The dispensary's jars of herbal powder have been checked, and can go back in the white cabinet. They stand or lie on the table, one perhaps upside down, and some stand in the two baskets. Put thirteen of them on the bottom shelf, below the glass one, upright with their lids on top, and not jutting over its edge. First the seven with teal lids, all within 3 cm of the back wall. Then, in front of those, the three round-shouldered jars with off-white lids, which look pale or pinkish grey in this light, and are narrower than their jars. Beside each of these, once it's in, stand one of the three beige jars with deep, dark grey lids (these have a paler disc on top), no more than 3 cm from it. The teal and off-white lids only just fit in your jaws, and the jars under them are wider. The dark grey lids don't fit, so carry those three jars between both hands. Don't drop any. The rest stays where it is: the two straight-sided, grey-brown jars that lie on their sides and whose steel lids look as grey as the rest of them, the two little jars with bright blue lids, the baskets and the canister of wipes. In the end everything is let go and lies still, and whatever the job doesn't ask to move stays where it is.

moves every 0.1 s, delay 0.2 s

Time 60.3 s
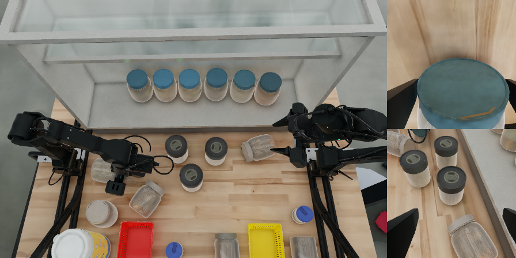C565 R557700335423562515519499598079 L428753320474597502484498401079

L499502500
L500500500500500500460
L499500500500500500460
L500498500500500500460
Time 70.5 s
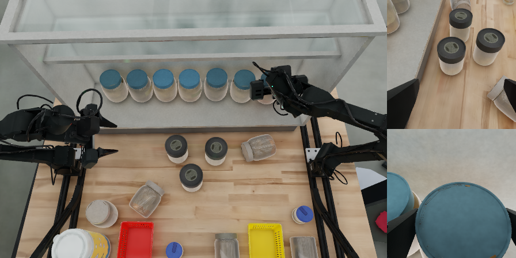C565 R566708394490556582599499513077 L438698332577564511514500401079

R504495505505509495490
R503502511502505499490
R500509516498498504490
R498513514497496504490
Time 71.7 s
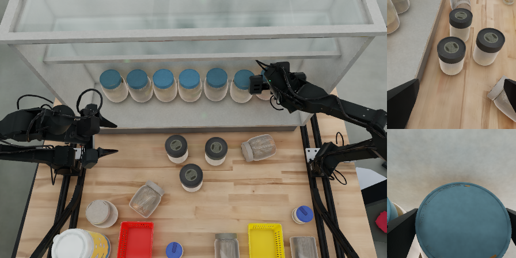C565 R567711401494555583600500507077 L438698332576564511514500401079

R500500500500500500514 L498502496500503501500
R500498500 L497505492501506501500
R500497496 L494514481501515503500
R500496492 L491521472501523505500
R499491481500498499500 L487524463502531508500
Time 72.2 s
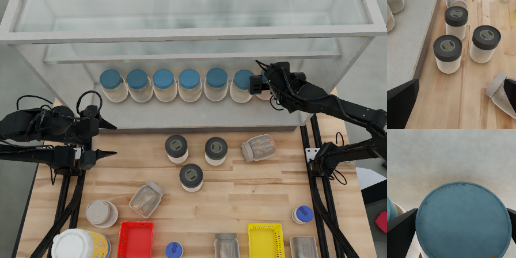C565 R566711400494556583600500508079 L437700329576565505505501400079

R497487471500496498500 L484526459503535510500
R489484457500487494500 L483527459504537510500
R481483449499478490500 L482527461504537509500
R481485444498469492500 L481528464503538506500
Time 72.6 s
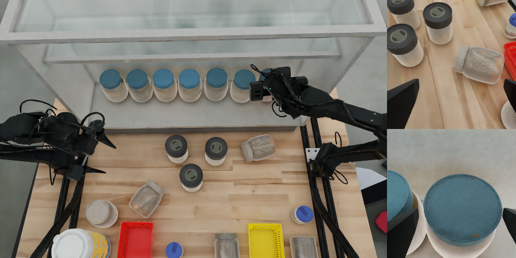C565 R564707389489556582599497515079 L430710314563573473459502409079

R485488444496464495500 L480529467501538504500
R491492444496462499500 L479531469499538501500
R495494444496461502500 L479531471497538499500
R499496444496462503500 L481529476497533498500
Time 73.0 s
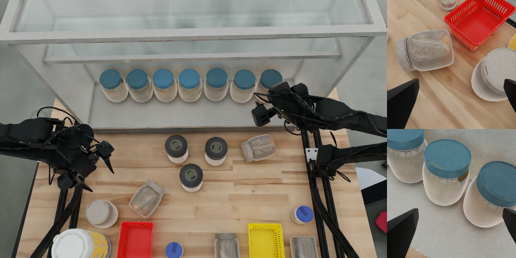C565 R557702367458562566580491560079 L422721301537577448419500442079

R501495442496462503500 L484526479497529497500
R502496445497465502500 L490519485498518498500
R503495451498469502500 L495512490499510498500
R503496466499478501500 L498506495500504499500
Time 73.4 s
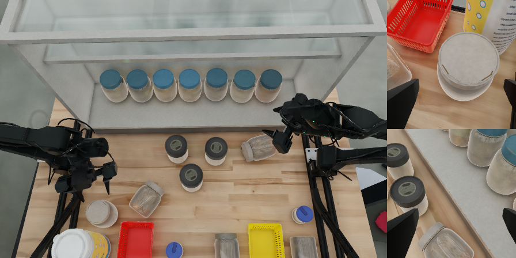C565 R557700345429562532540498592079 L415732293514574434402500479079

R502498479500486500500 L499502498
R501499491500494500500
R501499497
hold
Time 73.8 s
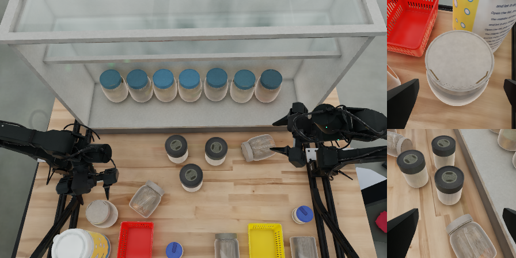C565 R557700335423562515519499598079 L415733292513574433402500482079

hold
hold
R500498500
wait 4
L502504495499500501500
L503508489
L504509484
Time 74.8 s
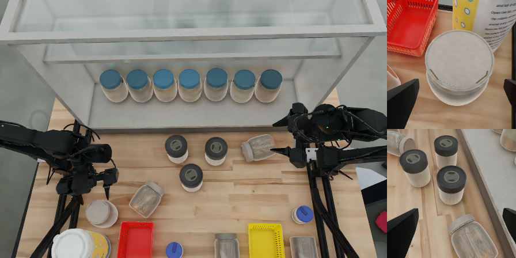C565 R557699335423562515519499598079 L415733291513573433402501482079

L504508483
L503506485499500500500
L502505487
L502503490
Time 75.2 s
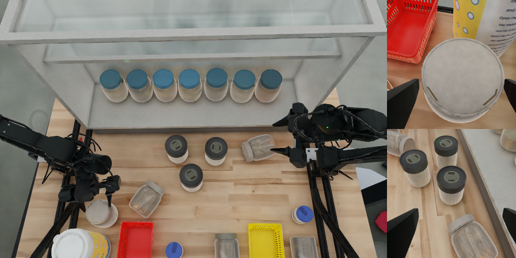C565 R557699335423562515519499598079 L416737285512573433402499482079

L501502493
L501501497
hold
L500500500500500500460
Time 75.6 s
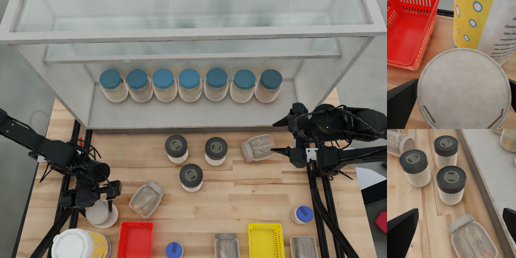C565 R557699335423562515519499598079 L417738282512573433402500482079

L500500500500500500460
L500498500500500500460
L500498500500500500460
L500493500500500500460
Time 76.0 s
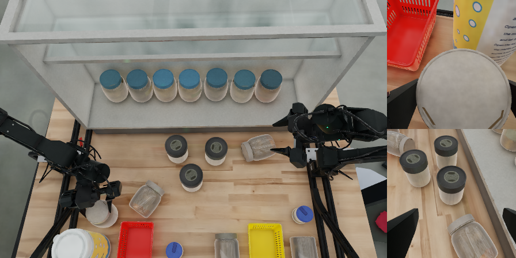C565 R557699335423562515519499598079 L417738282512573433402500482075

L500489500
L500482500
L501476500
L501478500
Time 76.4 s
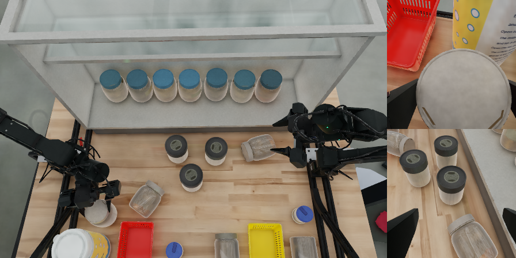C565 R557699335423562515519499598079 L417734282512573433402499482075

L500484499
L500491499
L500495500
hold
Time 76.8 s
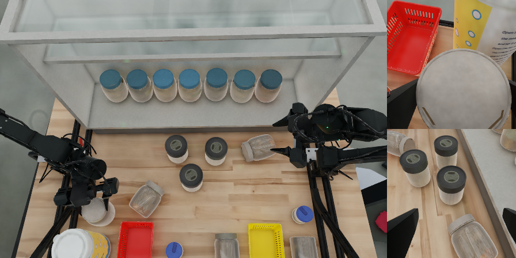C565 R558699335423562515519499598079 L417728282512573433402499482075

hold
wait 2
L503498504500496500490
L505497508500491501490
L509492519500481501490
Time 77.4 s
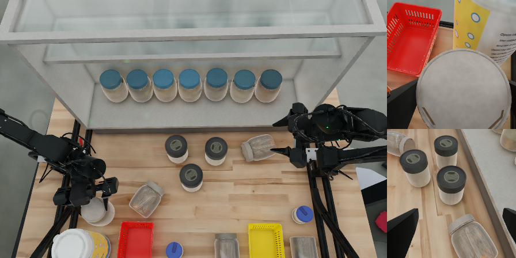C565 R558699335423562515519499598079 L417727283513573433402500480075

L512487528500474501490
L515484537500466501490
L515483542500462501490
L515483545500459501490
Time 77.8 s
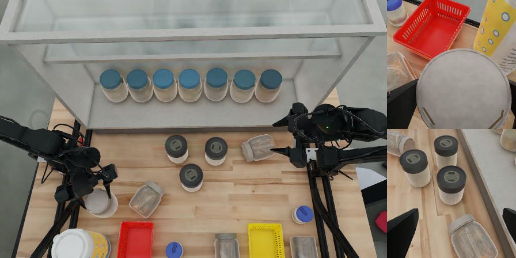C565 R558699335423562515519499598079 L422723292534574441414499449075

L514483546500459501490
L513484546500459501490
L512483546500460501490
L512482545499460500490
